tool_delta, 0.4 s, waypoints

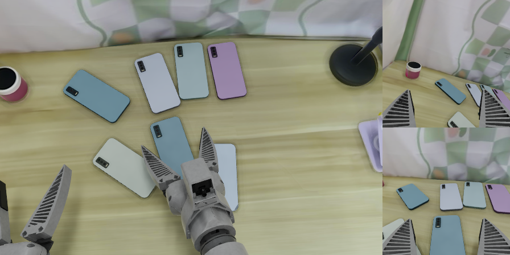R -15 700 201, -29 52 81, 95 4 31, 119. L -249 595 104, -2 34 94, 94 -31 14, 119. Camera 773, 3 95 32, 100 -3 0

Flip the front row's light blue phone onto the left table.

R499500504500499496500
